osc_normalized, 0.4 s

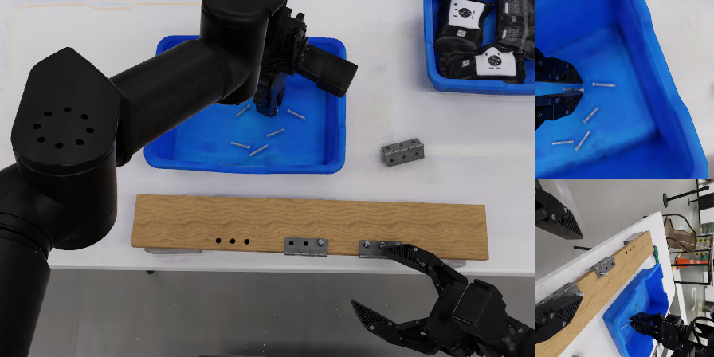R 243 -92 97, 44 75 -50, 86 -51 0, 80. L 542 58 22, 1 2 -100, -92 38 0, 13. Camera 152 5 854, 29 6 -95, 4 -100 -5

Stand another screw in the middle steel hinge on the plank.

[0.000, 0.000, 0.000, 0.000, 0.000, 0.000, -0.53, -0.007, -0.006, -0.021, -0.008, 0.006, 0.004, 0.74]
